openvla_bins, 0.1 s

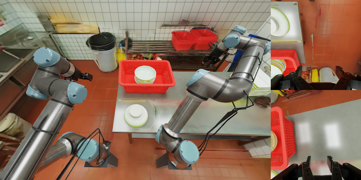R 619 -219 933, -20 57 79, 97 23 8, 47. L -341 -69 702, 0 18 98, -100 -2 1, 88. Camera 932, -1 -63 -78

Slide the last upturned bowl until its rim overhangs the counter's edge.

148 143 114 128 137 134 136 128 128 128 128 128 128 255
